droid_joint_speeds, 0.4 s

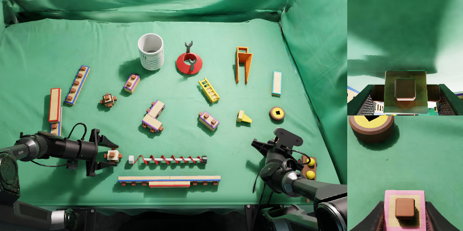R joints 13 84 -7 62 -36 -27, 234 -360 22, 60 -38 -71, -51 -86 3, 31. L joints 9 98 -28 -57 53 -29, 204 183 24, 0 -71 -71, 100 -1 2, 53. Camera 0 0 851, 38 -2 -92, -2 -100 1

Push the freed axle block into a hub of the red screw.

[0.00, -0.01, 0.01, -0.03, -0.02, 0.03, 0.52, 0.00, -0.01, 0.03, -0.03, -0.02, 0.04, 0.28]
